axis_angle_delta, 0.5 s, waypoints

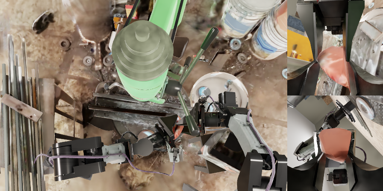R 263 -81 124, -22 92 -32, -50 -39 -78, 36. L 274 -64 108, 68 -72 -10, -49 -35 -80, 49. Camera 119 24 965, 25 8 -96, 29 -96 0

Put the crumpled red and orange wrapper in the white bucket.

right position: 0.1 0.0 0.0; rotation: 0.28 -0.96 0.07 0.4; gripper: 3.0
left position: 0.0 0.0 -0.2; rotation: 0.89 0.35 -0.30 0.7; gripper: 7.6
